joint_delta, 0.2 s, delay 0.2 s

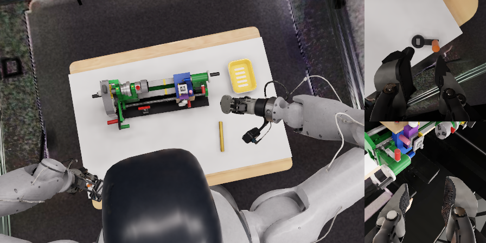R joints 48 -33 -97 -109 -139 37 6, 353 -240 228, 39 76 -52, -21 62 75, 41. L joints -15 -26 64 -117 88 -30 -6, 191 289 89, -12 -20 -97, -80 60 -3, 22. Camera 155 -49 1361, 14 -3 -99, -20 -98 0

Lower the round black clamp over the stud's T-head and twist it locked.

R453533538545498538460499 L496500522546554501584499
